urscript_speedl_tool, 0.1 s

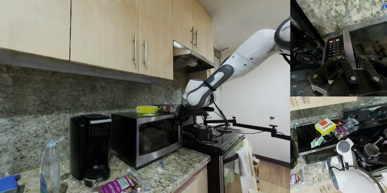R 245 172 851, -20 87 46, -92 -1 -38, 26. Camera 353, 0 -4 100, 100 0 0

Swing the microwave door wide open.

speedl(in_tool([0.126, -0.016, -0.069, 0.12, -0.03, 0.21]), a=5)
rq_move(255)
